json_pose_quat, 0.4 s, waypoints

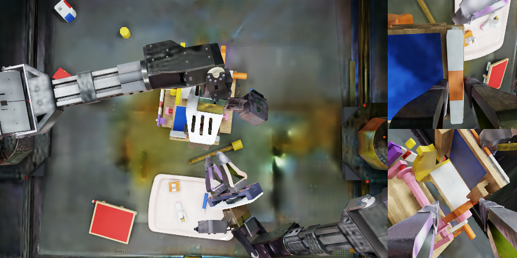R -39 -44 123, 88 48 3, 27 -54 79, 36. L 12 -1 176, -49 8 -87, -86 8 50, 13. Camera -6 -4 846, 4 1 -100, 1 -100 -1
{"right": {"position": [-0.039, -0.044, 0.123], "rotation": [0.149, 0.528, 0.454, 0.702], "gripper": 0.036}, "left": {"position": [0.012, -0.001, 0.176], "rotation": [0.160, 0.647, -0.718, -0.201], "gripper": 0.013}}

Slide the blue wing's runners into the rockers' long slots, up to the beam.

{"right": {"rotation": [0.148, 0.528, 0.455, 0.702]}, "left": {"position": [0.021, -0.002, 0.170], "rotation": [0.156, 0.652, -0.714, -0.201], "gripper": 0.000}}
